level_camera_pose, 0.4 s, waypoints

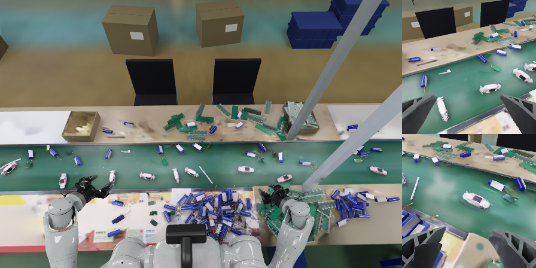R 348 1192 451, -36 59 72, 90 3 43, 56. L -457 1060 440, 27 57 77, 93 3 -36, 79. Camera 1340, 1 83 56, 100 -1 0
R587798363464559572590503543056 L386765360527557577593503464079

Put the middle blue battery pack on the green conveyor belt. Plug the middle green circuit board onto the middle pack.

R587798363464559572590503543046
